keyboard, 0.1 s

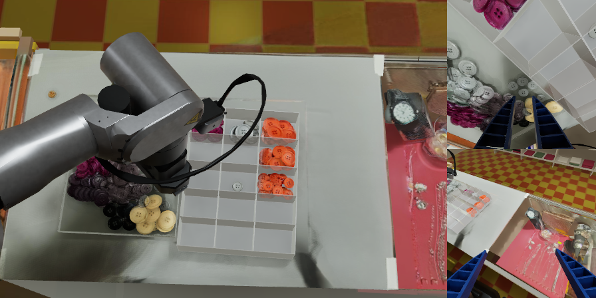R 420 665 141, -36 61 71, 89 1 45, 102. L -103 850 271, -8 99 -8, 69 0 -72, 24. Camera 888, 0 93 36, 100 0 0

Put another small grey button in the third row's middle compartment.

L> f7 s1 x1
